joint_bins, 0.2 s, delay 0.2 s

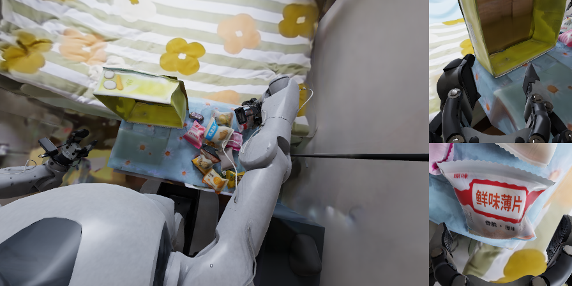R joints -9 -71 -52 -14 -96 -43 -68, 489 -318 56, -16 30 -94, 88 48 0, 121. L joints 84 -17 -10 -84 35 4 80, 239 350 147, 84 -54 1, -54 -84 0, 55. Camera 215 -202 868, 14 3 -99, 19 -98 0

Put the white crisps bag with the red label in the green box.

123 125 129 136 127 129 126 255 128 128 128 128 128 128 128 117
